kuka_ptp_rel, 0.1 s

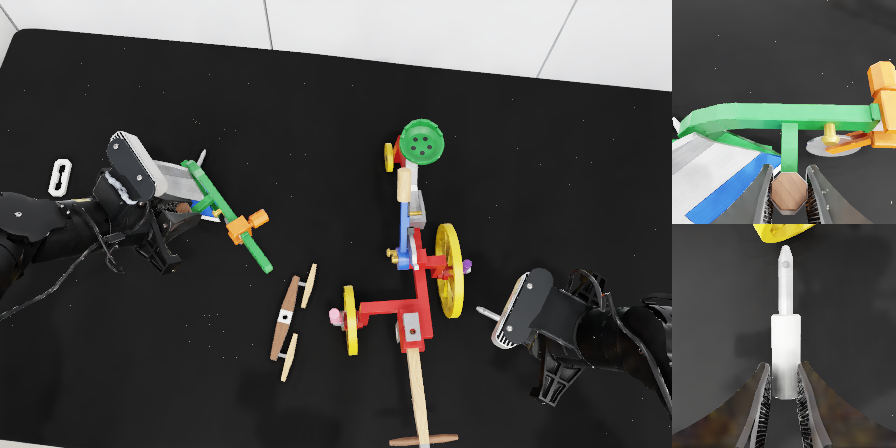R joints 9 79 -49 12 50 -65, 264 -218 89, 20 23 -95, 92 -38 10, 13. L joints 0 90 -54 -56 39 88, 372 198 102, 45 -52 -72, -74 -68 2, 16. Camera 103 -8 800, 36 3 -93, 9 -100 0

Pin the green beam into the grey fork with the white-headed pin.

R: PTP_REL {A1 0.73, A2 -0.25, A3 0.08, A4 -0.08, A5 -0.02, A6 -0.78}
R: GRIP(0.0)
L: PTP_REL {A1 -1.42, A2 2.31, A3 -2.71, A4 0.70, A5 0.76, A6 -0.33}
L: GRIP(0.0)
